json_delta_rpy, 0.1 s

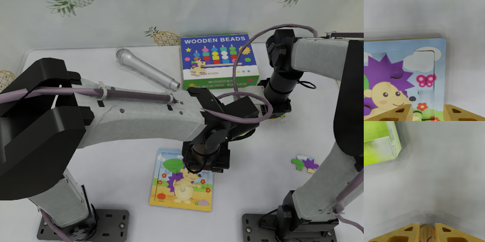R 309 -216 34, 8 0 -100, 99 12 8, 10. L 142 -47 48, 3 -7 -100, -10 -99 7, 23. Camera -77 -8 635, 50 3 -87, 4 -100 -2

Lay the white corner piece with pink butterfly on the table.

{"right": {"grip": 0.04}, "left": {"position": {"x": -0.6, "y": -0.5, "z": -1.1}, "grip": 0.26}}
